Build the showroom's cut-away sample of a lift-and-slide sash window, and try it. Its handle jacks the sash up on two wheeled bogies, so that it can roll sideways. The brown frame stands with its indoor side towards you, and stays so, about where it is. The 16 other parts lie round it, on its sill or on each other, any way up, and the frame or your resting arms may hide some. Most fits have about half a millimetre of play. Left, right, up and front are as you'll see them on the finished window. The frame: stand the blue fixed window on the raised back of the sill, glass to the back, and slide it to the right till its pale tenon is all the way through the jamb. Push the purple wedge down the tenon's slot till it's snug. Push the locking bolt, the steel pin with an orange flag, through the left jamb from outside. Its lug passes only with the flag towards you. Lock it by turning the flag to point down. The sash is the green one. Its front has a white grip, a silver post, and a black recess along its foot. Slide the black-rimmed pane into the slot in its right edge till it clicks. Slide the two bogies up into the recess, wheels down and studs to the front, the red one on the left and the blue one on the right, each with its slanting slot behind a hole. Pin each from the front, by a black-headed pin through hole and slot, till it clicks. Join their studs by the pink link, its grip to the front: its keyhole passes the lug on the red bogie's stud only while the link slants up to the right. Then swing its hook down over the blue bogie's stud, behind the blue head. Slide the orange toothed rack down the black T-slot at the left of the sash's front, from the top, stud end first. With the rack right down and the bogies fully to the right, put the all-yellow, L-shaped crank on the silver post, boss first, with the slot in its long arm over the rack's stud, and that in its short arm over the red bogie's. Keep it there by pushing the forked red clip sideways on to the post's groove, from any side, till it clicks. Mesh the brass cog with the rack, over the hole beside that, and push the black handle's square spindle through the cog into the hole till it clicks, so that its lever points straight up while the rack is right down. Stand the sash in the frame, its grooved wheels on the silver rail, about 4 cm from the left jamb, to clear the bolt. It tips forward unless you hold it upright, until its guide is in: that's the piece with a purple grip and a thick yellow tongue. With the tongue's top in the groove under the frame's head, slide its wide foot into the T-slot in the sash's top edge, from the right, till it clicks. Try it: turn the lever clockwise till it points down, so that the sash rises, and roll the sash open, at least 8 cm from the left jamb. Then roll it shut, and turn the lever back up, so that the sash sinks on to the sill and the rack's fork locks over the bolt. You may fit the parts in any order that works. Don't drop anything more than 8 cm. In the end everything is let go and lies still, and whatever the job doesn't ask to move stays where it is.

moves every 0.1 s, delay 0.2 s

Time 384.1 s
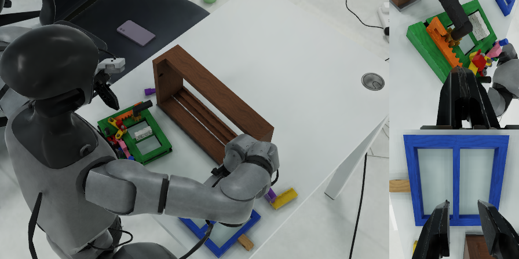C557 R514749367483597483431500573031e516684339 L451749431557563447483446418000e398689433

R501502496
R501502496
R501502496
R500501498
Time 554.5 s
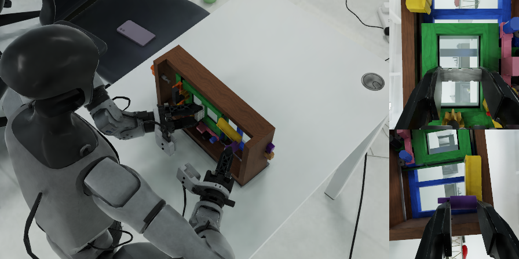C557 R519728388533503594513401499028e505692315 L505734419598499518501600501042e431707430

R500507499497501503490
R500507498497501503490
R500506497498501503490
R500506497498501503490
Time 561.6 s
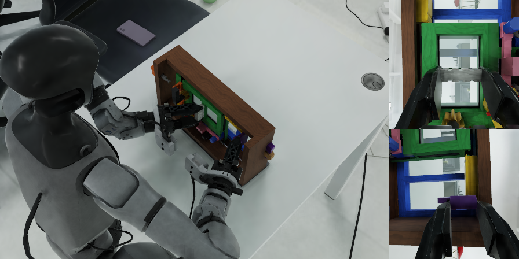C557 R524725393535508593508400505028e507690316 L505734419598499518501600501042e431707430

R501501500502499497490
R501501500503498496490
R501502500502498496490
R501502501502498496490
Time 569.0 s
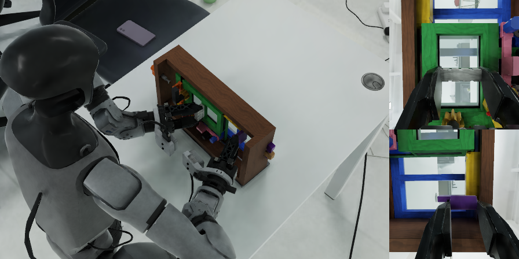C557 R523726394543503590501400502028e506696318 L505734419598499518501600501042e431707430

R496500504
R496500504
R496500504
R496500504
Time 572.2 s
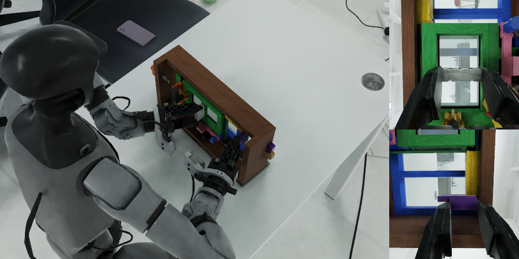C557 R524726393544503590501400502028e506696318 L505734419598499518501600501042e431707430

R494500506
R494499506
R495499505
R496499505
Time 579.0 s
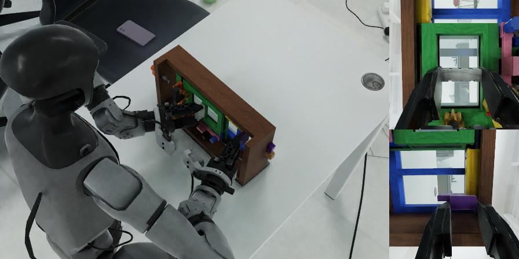C557 R525725393549502587501400502028e505697318 L505734419598500518500600500042e431706430

R494499506
R495498505
R496498505
R496498505
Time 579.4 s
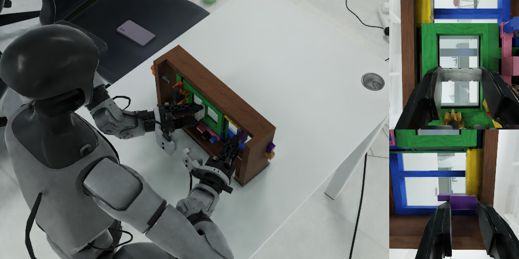C557 R524726394549503587501400503028e505698319 L505734419598500518500600500042e431706430

R496498505
R496498505
R496498504
R496498504
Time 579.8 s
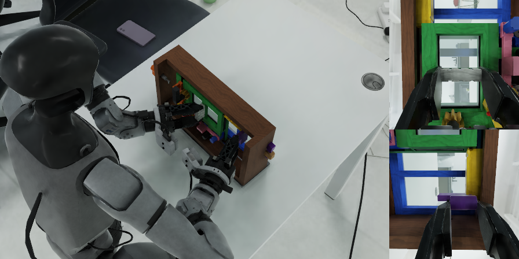C557 R524726394549503587501400503028e505698319 L505734419598500518500600500042e431706430

R496498505
R496498505
R496498504
R496498504
R496498504
R496498505
R496498504
R496498504
R496498504 L501500500
R496498504
R496498504
R496498505
R496498504
R496498504
R496498504
R496498504
R496498504
R496498504
R496498504
R496498504
R496498504
R496498504
R496498504
R496498504
R497498503
R497498502
R498499501501499500500
R499499500
R500499500
R501499499
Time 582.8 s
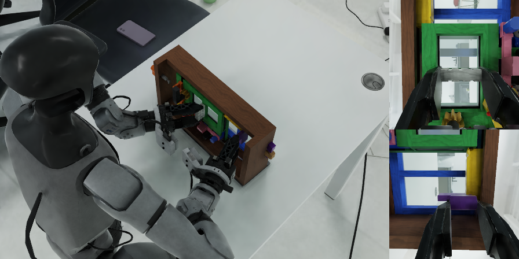C557 R524726394549503587500400504028e505698319 L505734419598500518500600500042e431706430

R501500498501500500500
R502500497
R503500496500502500500
R503501496
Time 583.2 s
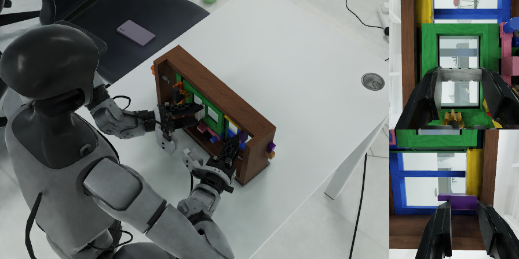C557 R524726394548503588500400503028e505698319 L505734419598500518500600500042e431706430

R503501496
R502501497
R502501497
R502501497
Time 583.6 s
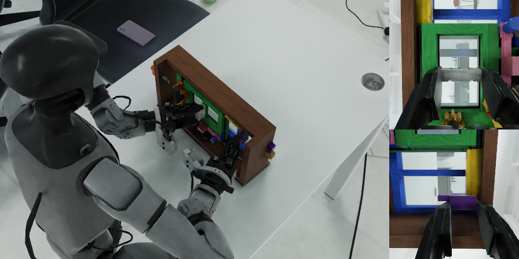C557 R524726394549503587500400503028e505698318 L505734419598500518500600500042e432706430

R502501497
R501500498
hold
hold
hold
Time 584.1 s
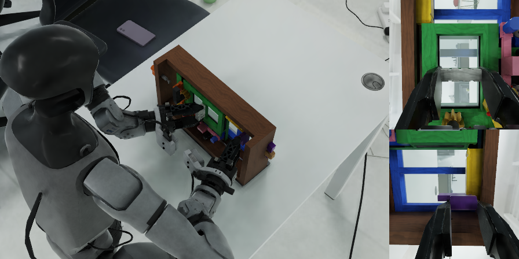C557 R525726393549503587501400503028e505698318 L505734419598500518500600500042e432706430

hold
hold
R500500501
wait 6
R499500501
R498500502
R497500503
R496500504
R496499504
R496499504
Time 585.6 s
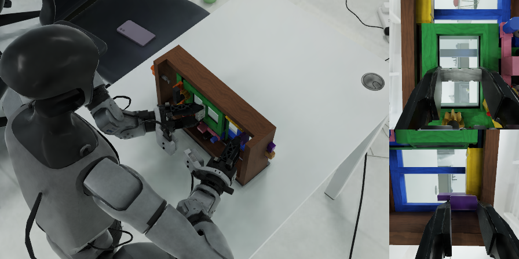C557 R525726393550503586501400503028e505698318 L505734419598500518500600500042e432706430

R496499505500500500500
R495499505
R496498504
R496498504
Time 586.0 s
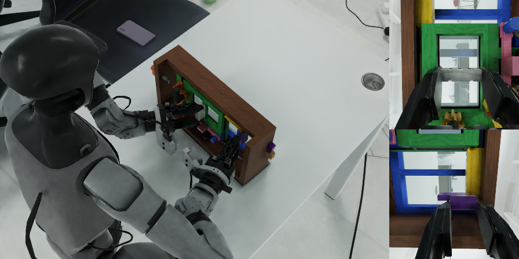C557 R524726394551503586501400504028e505699319 L505734419598500518500600500042e432706430

R496498504
R496498504
R496498504
R496498504
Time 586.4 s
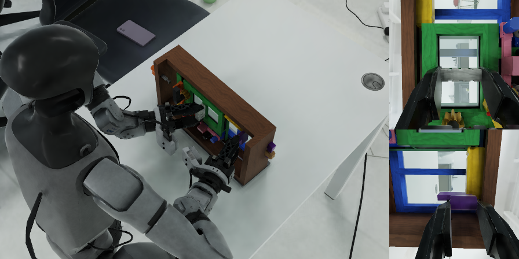C557 R524726394552504585501400504028e505699319 L505734419598500518500600500042e432706430

R496498504
R496498504
R496498504
R496498504
R496498504
R496498504
R496498504
R496498504
R496498504
R496498504 L499500499
R496498504 L499500498501500499490
R496498504 L499500498
R496498504
R496498504
R496498504
R496498504
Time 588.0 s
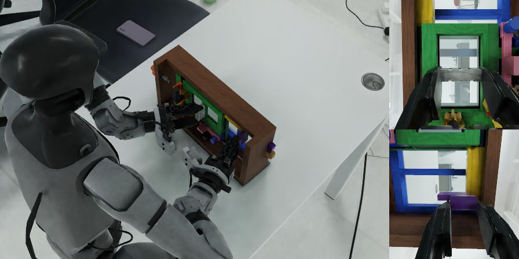C557 R524726394552504585501400504028e505699319 L505734419598499518501600501042e432707430

R496498504
R496498504
R496498504
R496498504
R496498504
R496498504
R496498504
R496498504
R496498504
R496498504
R497498503
R497498502
R498498501501499500500
R499498501
R500497500
R501497499
R502497499501500500500
R502497498
R503497497501502499500
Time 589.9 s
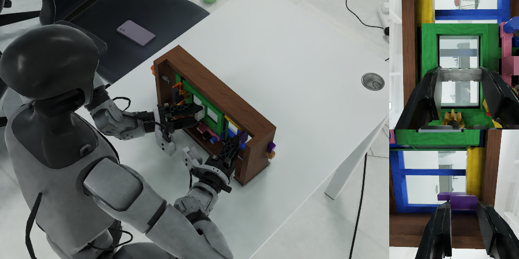C557 R524726394551504586501400504028e505699319 L505734419598499518501600501042e431707430

R504497497
R503498497
R503499498
R503499498
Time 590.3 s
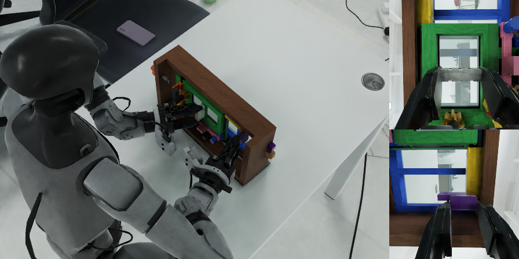C557 R524726394552504585502400503028e505699319 L505734419598499518501600501042e431707430

R502499498
R502499498
R502499498
R502499498
R502499499
hold
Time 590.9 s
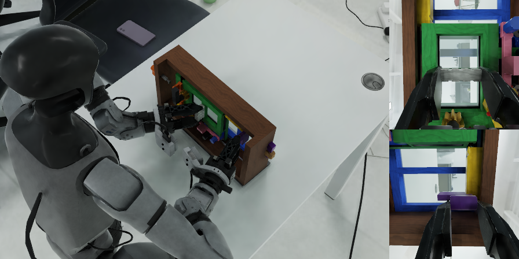C557 R525726393552503585501400503028e505699319 L505734419598499518501600501042e431707430

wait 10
R499499501
R498500501
R497500502
R497500503
R496500504500500499500
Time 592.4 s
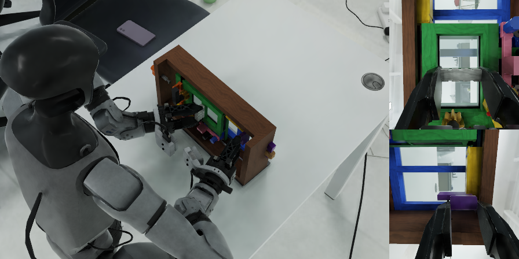C557 R525726393553503585501400503028e505699319 L505734419598499518501600501042e431707430

R495500505
R494499506
R493499506
R491500507
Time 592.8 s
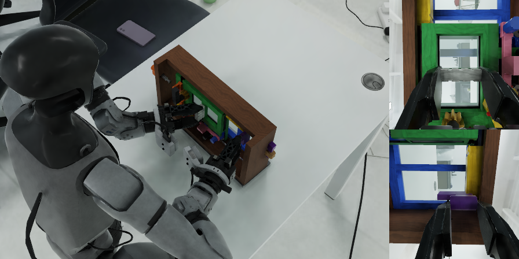C557 R525726393555503584500400504028e505700319 L505734419598499518501600501042e432707430

R491500508
R491500507
R492500506
R492500505501498501500
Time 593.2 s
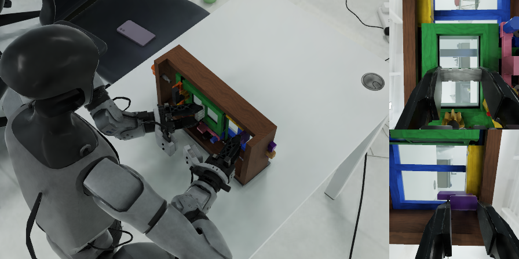C557 R525725394556503583499400504028e505700320 L505734419598499518501600501042e432707430

R492500505501497502500
R492499505501497502500
R492499505501497502500
R493499505501497501500
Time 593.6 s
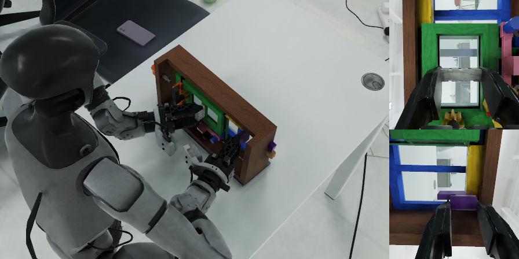C557 R525726394556503583499400505028e505701320 L505734419598499518501600501042e432707430

R493499505501497501500
R493499505501497501500
R494499504
R494499504
R494499504
R494499504
R494499504
R494499504
R494499504
R494499504
R497499502501500501500 L501500500
R500499500501501500500
R501499499501502500500
hold
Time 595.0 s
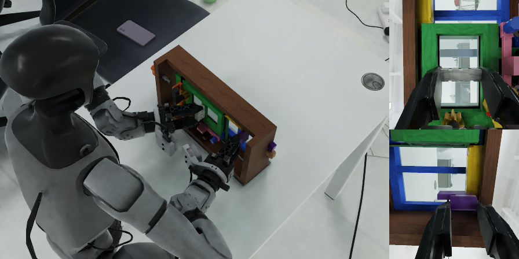C557 R525726394556504583500400505028e505701320 L505734419598499518501600501042e432707430

hold
R499499501
R498498501501500501500
R497499502
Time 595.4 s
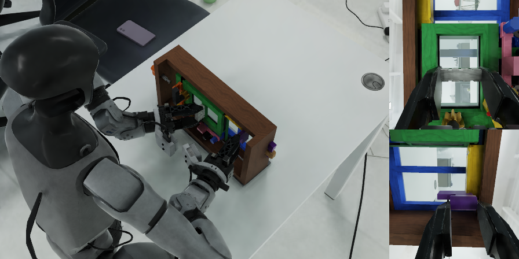C557 R525726394557504582500400504028e505701320 L505734419598499518501600501042e432707430

R496499503501498501500
R495499504
R493499505
R493499506
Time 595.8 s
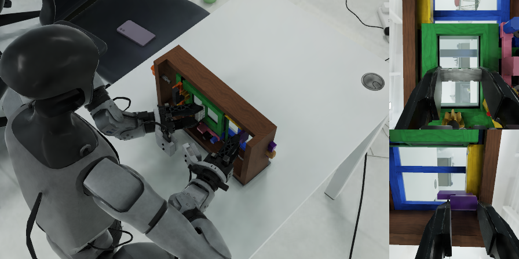C557 R525725394557504582500400504028e505701320 L505734419598499518501600501042e432707430

R492499506
R492499506502497501500
R492499506502497502500
R492499506502497502500
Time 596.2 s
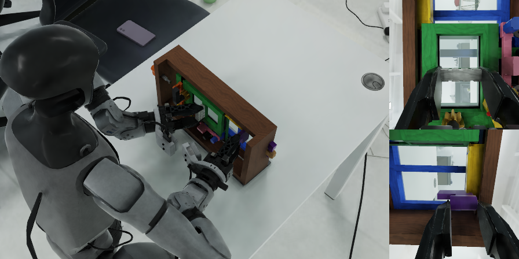C557 R525725394558503581499400505028e505702321 L505734419598499518501600501042e432707430

R492499506502497502500
R492499506502496502500
R492499506502496502500
R492499506502496502500
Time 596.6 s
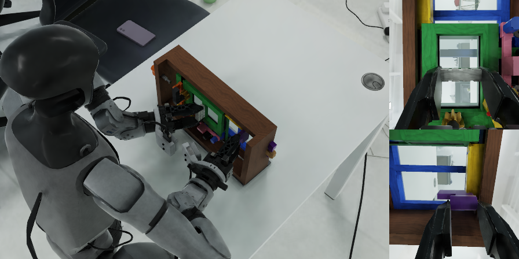C557 R525725394559503581499400504028e504702321 L505734419598499518501600501042e432707430

R492499506502497502500
R492499506502497502500
R492499506502497502500
R492499506502496502500
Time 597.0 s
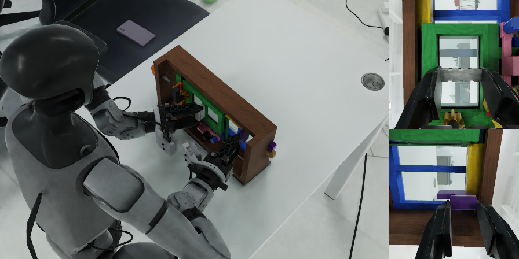C557 R525725394559503581499400504028e504702321 L505734419598499518501600501042e432707430

R492499506502496502500
R492499506501496502500
R492499506501496502500
R492499506502496502500
R492499506502496502500
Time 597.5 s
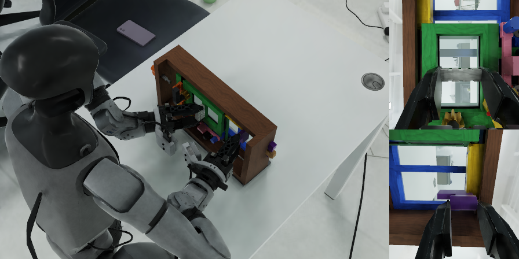C557 R525725394559503581499400504028e504702321 L505734419598499518501600501042e432707430

R492499506502497502500
R492499505501497502500
R492499506502497502500
R492499506502496502500
R492499505502496502500
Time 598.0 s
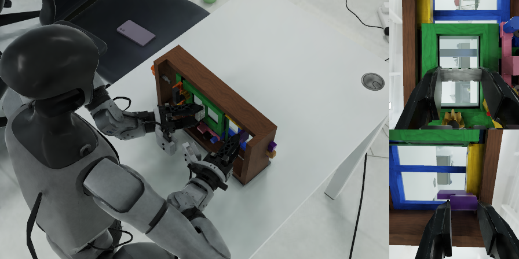C557 R525725394559503581499400504028e504702321 L505734419598499518501600501042e432707430

R495499504501498501500
R496499502
R498500501501500501500
R499500500
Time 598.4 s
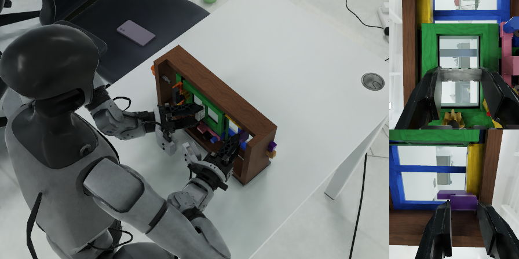C557 R525725394559503581499400504028e504702321 L505734419598499518501600501042e432707430

R501500498500501501500
R502500498500502500500
R502499498
R502499498
R501499498
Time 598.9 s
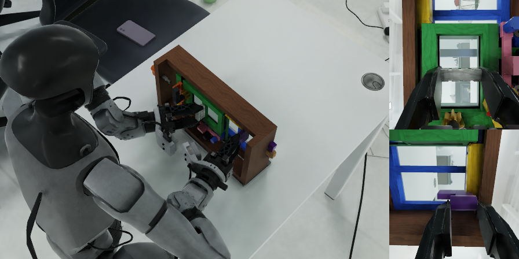C557 R525725394559503581500400504028e504702321 L505734419598499518501600501042e432707430

hold
hold
hold
hold
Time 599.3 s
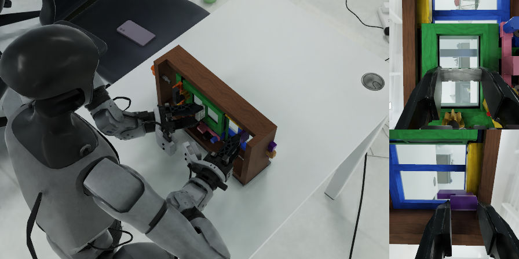C557 R525725394560503580500400504028e504703321 L505734419598499518501600501042e432707430

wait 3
R498501500
R497501501
R496501502
R495501503501499501500
R493501504
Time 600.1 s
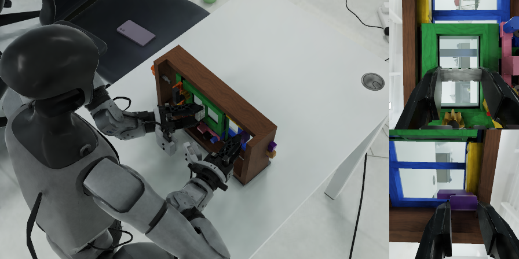C557 R526725394561502579499400504028e504703321 L505734419598499518501600501042e432707430

R492501505501498502500
R491501506501497502500
R491502506500497502500
R491502506500498502500
